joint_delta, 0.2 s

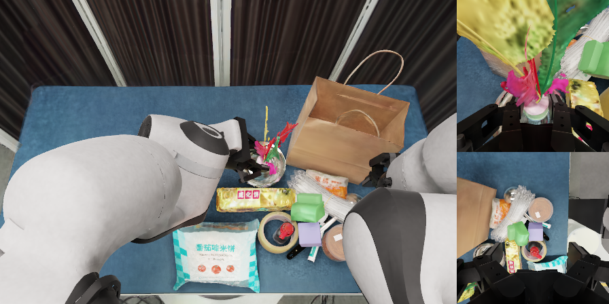R joints 0 -41 0 -153 0 113 44, 334 -254 312, 2 0 -100, -100 -1 -2, 85. L joints -28 22 2 -127 -92 143 91, 503 -87 96, 13 -72 -68, -99 -15 -2, 32. Camera 199 -23 872, 38 3 -92, 4 -100 -1

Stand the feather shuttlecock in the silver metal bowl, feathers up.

L505535500526484502500500
